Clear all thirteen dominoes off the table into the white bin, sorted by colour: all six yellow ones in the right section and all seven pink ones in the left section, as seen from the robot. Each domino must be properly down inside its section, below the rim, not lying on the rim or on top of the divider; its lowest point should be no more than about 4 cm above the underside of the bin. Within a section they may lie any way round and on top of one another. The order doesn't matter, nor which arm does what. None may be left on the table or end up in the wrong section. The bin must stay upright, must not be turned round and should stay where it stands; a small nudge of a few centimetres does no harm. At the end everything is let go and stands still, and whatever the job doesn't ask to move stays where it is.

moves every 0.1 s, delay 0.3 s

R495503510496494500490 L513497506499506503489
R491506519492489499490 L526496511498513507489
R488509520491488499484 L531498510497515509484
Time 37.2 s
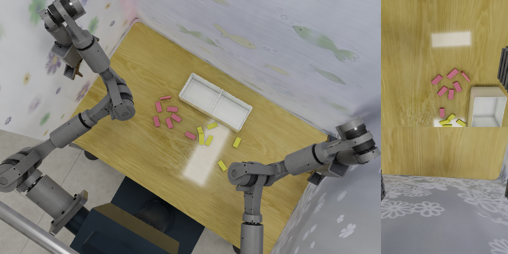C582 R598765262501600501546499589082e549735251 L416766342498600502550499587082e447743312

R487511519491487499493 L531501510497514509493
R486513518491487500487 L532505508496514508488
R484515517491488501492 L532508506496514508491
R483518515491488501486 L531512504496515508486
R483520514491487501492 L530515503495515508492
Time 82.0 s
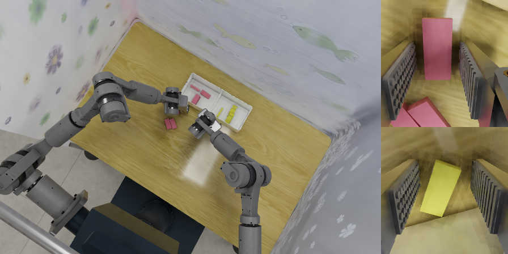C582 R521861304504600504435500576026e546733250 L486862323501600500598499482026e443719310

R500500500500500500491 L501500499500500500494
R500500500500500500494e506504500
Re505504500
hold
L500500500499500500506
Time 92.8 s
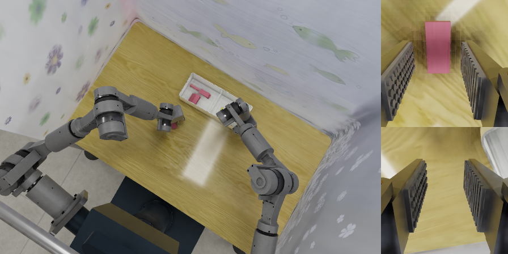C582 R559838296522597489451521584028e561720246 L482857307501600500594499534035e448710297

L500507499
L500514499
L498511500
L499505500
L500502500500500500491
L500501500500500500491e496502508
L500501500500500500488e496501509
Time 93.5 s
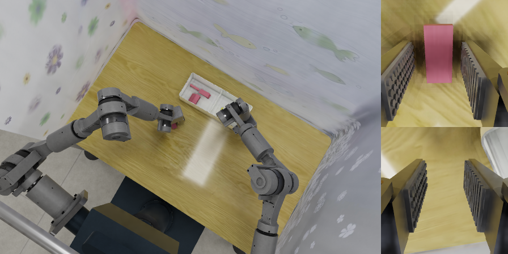C582 R559838296522597489451521584028e561720246 L482861307501600500594499534034e448713298

L500501499499500500495
L500500500500500500491
L500500500500500500493
L500500499
hold
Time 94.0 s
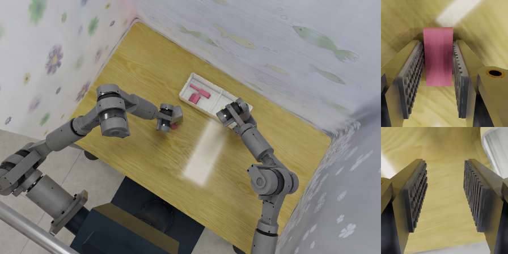C582 R559838296522597489451521584028e561720246 L481862307501600500594500535019e447712301

hold
L501500500500500500506
L510487508501508499500
L519474514501516498500
L528465519501521498500
L534459523502525498500
L536459523503525498500
L535460523503525498500
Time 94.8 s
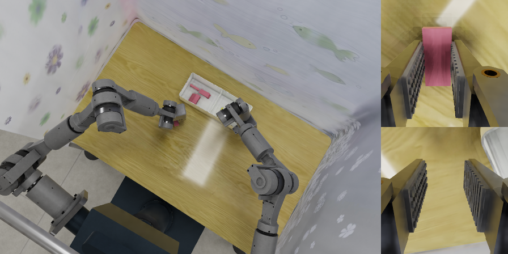C582 R559838296522597489451521584028e561720246 L487853313501600501599499512019e444711304

L535467523502525498500
L535472523502525499500
L528484519502520499500
L523492516502516499500
L512505508501509500500
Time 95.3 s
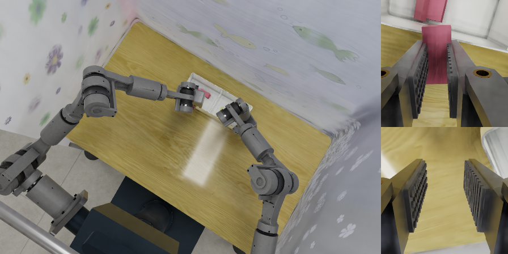C582 R559838296522597489451521584028e561720246 L506832326506600506592497462013e439712311

L504516502e507509495
L500529500e509513496
L499538501
L498545499
L498549499500500500506
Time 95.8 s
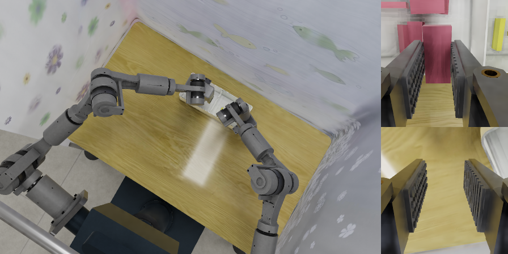C582 R559838296522597489451521584028e561720246 L513836331508599507586496449019e442721312

L498532499500500500514
L498515499500500501511
L500505501500500501509
hold
hold
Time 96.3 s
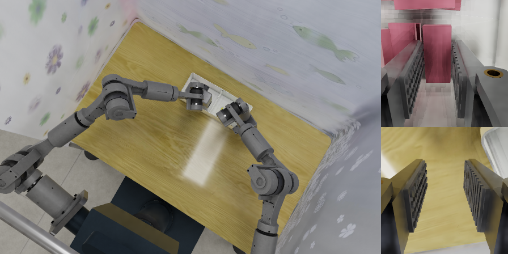C582 R559838296522597489451521584028e561720246 L512855330508599507586497449027e446732312

hold
hold
L499485500
L499470500
L486465506499500500500
L472463512498500501500
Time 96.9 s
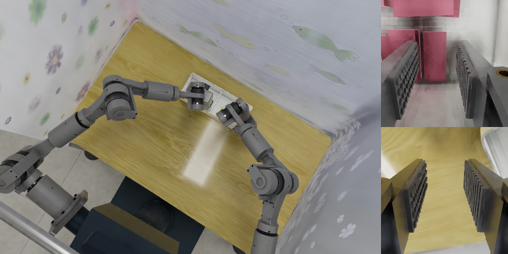C582 R559838296522597489451521584028e561720246 L512852330506600506586498449028e443728313

L453475519497500503500
L439488523496500503500
L453492519497499502500
L471495511498499502500
L488497506
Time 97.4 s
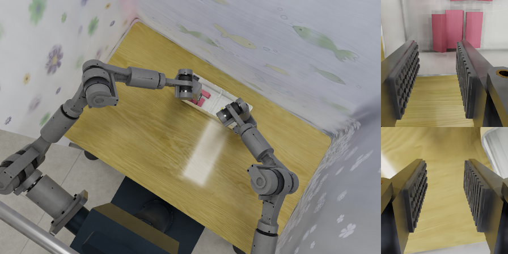C582 R559838296522597489451521584028e561720246 L490840338502600502586499449028e433716319

L497499502
hold
hold
hold
hold
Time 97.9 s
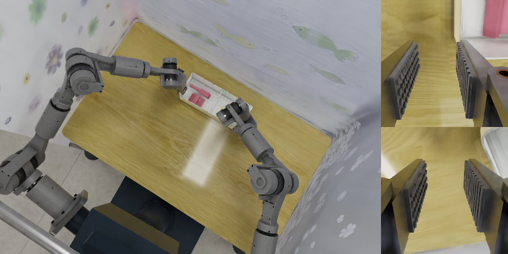C582 R559838296522597489451521584028e561720246 L485839340501600500586499448028e426713324

hold
hold
hold
hold
hold
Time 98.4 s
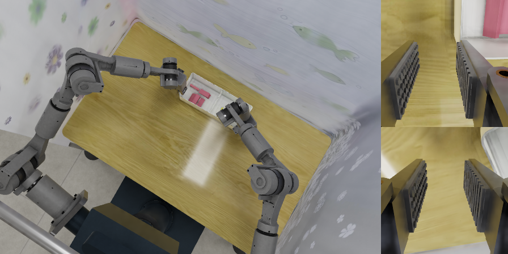C582 R559838296522597489451521584028e561720246 L485839340501600500586499448028e426713324

hold
hold
hold
hold
hold
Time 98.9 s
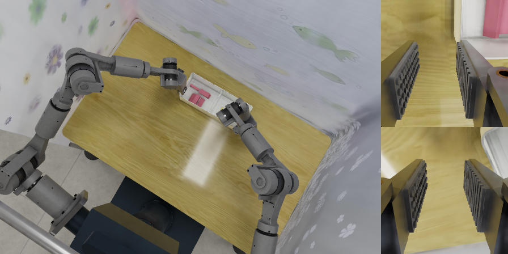C582 R559838296522597489451521584028e561720246 L485839340501600500586499448028e426713324

done
